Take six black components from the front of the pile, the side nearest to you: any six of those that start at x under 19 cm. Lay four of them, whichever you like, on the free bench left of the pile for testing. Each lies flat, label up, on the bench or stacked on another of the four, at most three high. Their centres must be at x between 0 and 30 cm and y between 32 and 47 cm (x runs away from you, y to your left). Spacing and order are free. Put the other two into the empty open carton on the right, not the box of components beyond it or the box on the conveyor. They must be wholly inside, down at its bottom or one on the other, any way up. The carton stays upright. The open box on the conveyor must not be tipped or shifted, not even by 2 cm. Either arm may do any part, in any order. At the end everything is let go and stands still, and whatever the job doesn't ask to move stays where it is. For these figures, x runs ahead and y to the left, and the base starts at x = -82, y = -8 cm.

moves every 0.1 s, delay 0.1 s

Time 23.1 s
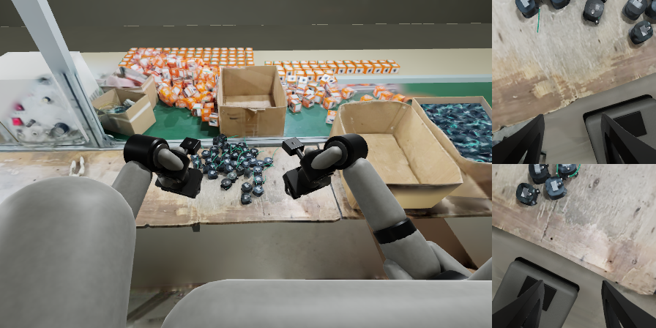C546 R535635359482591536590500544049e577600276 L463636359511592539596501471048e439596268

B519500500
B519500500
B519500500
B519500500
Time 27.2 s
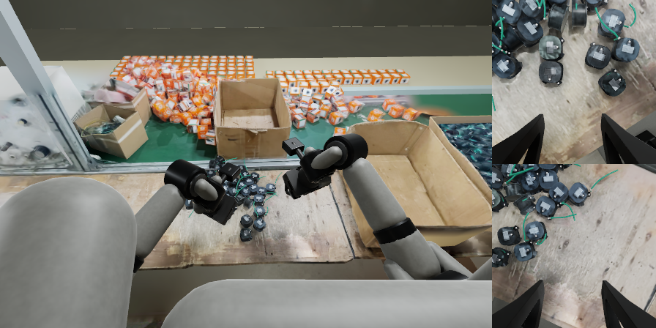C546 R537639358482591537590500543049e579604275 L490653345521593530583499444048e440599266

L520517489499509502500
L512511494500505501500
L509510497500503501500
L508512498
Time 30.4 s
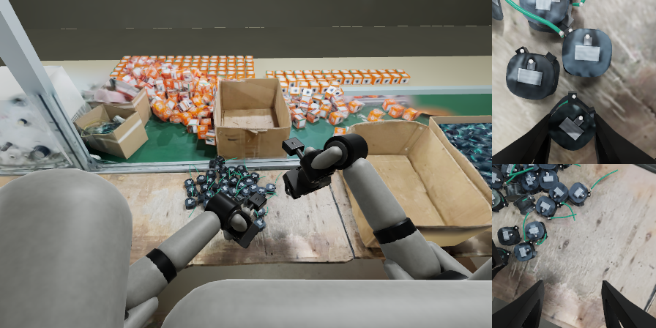C546 R537639358482591537590500543049e579604275 L504677343522594525576500435027e449602270

L500498501501500500482
L499498501501500500482
L499498501500500500482
L500493501
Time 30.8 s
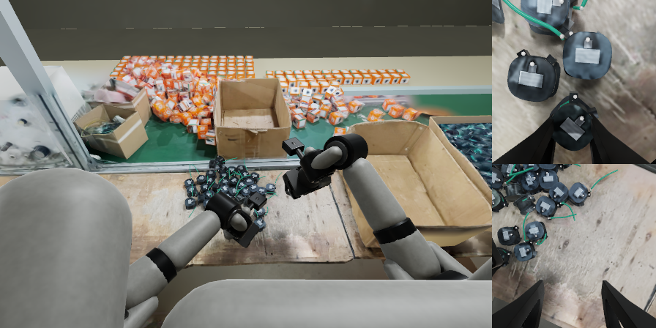C546 R537639358482591537590500543049e579604275 L504677343522594526576500435027e449602270

L500489500
L501483500
L498480500
L497476501
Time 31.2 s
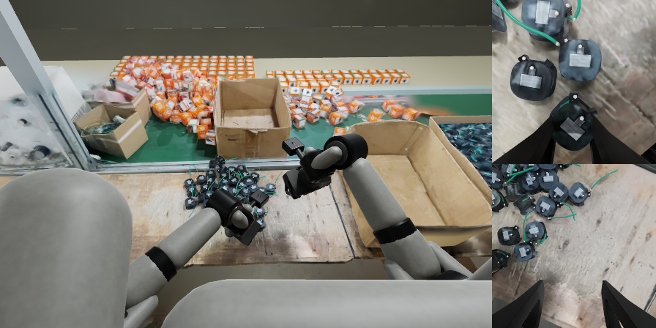C546 R537639358482591537590500543049e579604275 L505673342523594526576499435027e448602270

L498473501
L498482501
L498492501
L497499499
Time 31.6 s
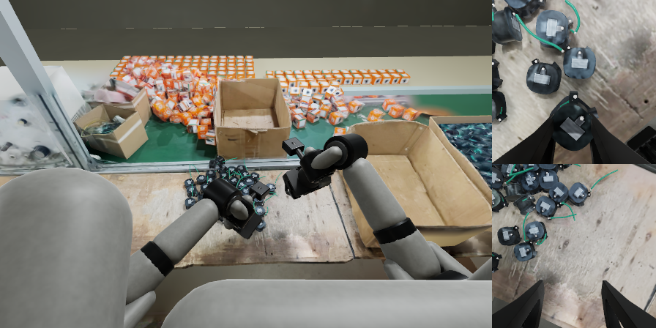C546 R537639358482591537590500543049e579604275 L505666343523594526576500435027e447601270

L498499499
L498498500
L498498500
L499498500
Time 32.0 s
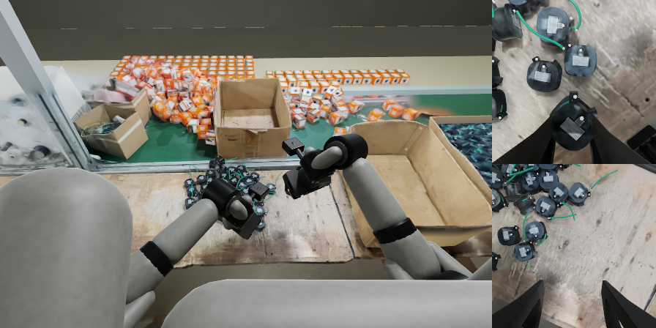C546 R537639358482591537590500543049e579604275 L504666343523594526576499435027e447601270

hold
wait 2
L494499500
L488499500
R498502500 L476500499
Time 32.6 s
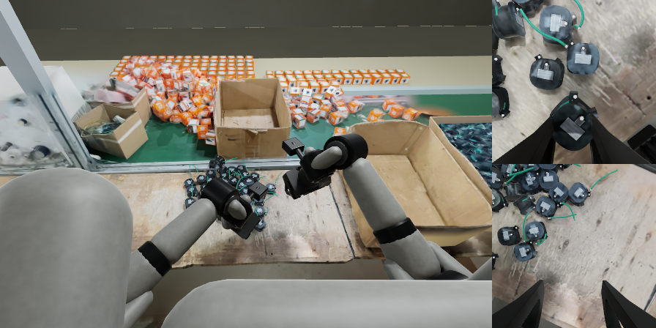C546 R537639358482591537590500543049e578604275 L502665343521594526576500436027e445600269

R495505501 L471499498500499500490
R490513501500499500500 L465499498500497500490
R485517502500498500500e491502500 L466501495500497499490
R483520502499496499500e490500503 L466502494499496499490
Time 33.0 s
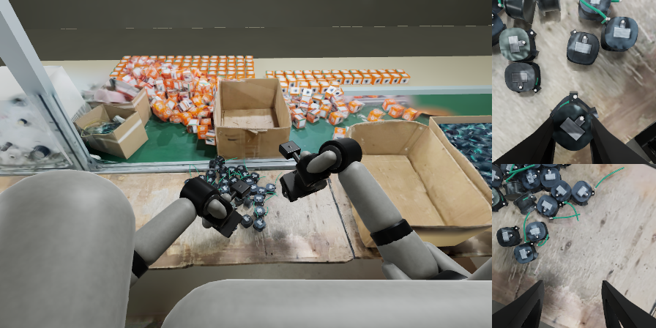C546 R535645358483592536590499544049e578604275 L489664343521594528579501438027e438597266

R481519502498495500500 L466502494499495500490
R480521501497494500500 L467501495499495499490
R483518505499494499500 L468502494499495499490
R481518505499494499500 L466502495499494500490
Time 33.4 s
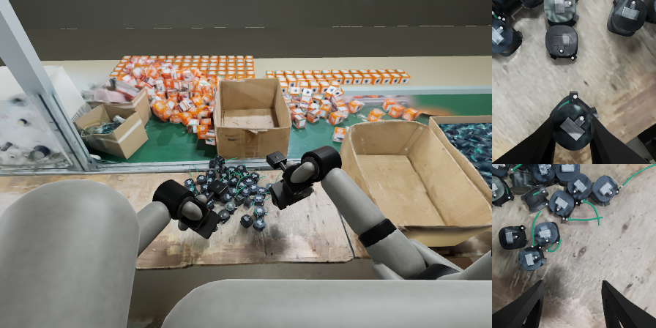C546 R528654358481593531586500551049e575603278 L474664342518594529583501445027e431594261

R481518504499495499500e489496509 L468501495500494499490
R482518505500496500500e486498507 L468501495500494499490
R479518503500497501500 L467502494499493499490
R483516502 L469502494499493499490
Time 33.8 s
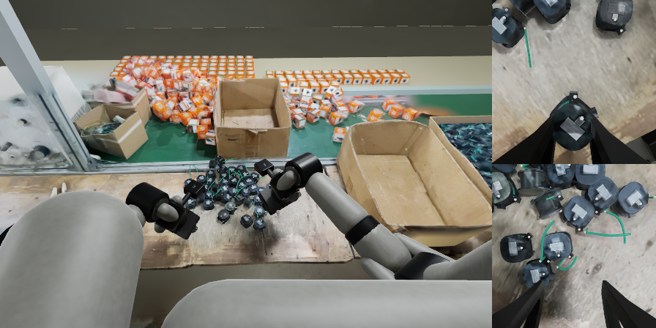C546 R521663359481594529583500556049e572601281 L460664342515594531589501454027e427592256

R485512503 L469502495500494499490
R491504504 L468502495499495499490
R494499502 L467503495499495499490
R498497502 L465503496499494499490
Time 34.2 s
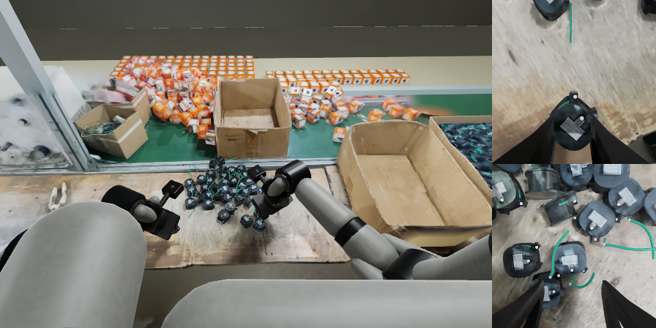C546 R518667359481594528583500556049e568601282 L448663341513594532592501460027e424590252

R498497502 L465503494499495499490
R498497501 L465503494499496500490
R498497502 L464503495499496500490
R499498501 L465503495
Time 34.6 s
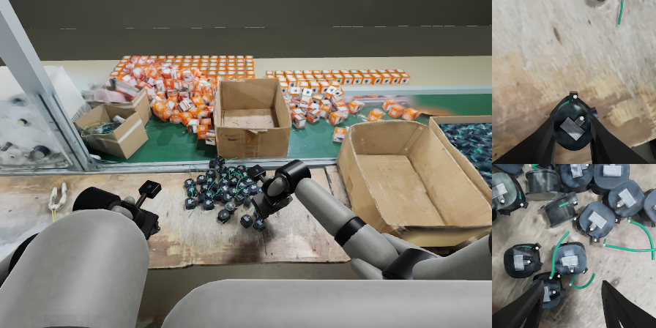C546 R518667360480594529583500556049e568601282 L433663341511594533594501467027e421586250

R499498501 L465502495
L464504495
L464506495
L467514495
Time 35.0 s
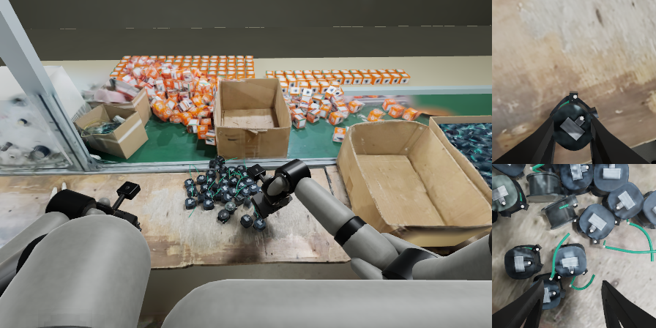C546 R517666360480594529583500556049e568601282 L419664340512594533595499468027e418582249

L471521496
Re496502498 L483525497
Re496502497 L492522501
R498499498 L500515503
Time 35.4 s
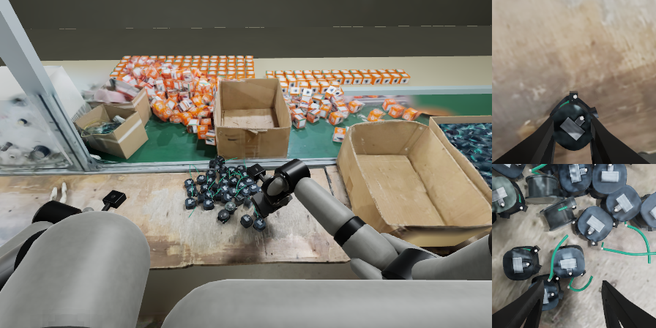C546 R517666361480593530582499557049e568602282 L411673338510594532595501468027e418582251

R500500498 L500510501
L501505501501500499518
L501504500500500499518
L501503499500500500516
